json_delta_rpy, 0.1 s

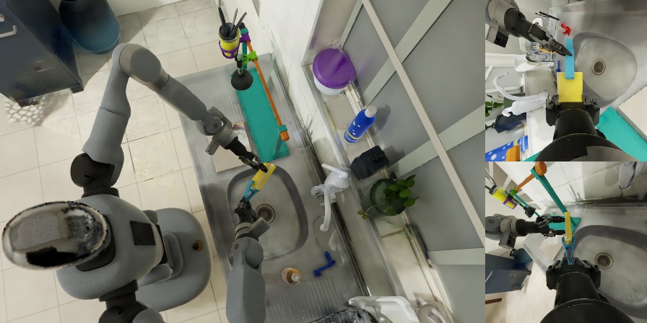R 425 58 143, 20 67 -71, 52 -69 -50, 19. L 526 139 151, 52 -70 -48, -24 42 -87, 72. Camera 347 -166 1444, 8 28 -96, 96 -29 0

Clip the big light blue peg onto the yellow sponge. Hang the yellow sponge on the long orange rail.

{"right": {"grip": 0.58}, "left": {"grip": 0.30}}
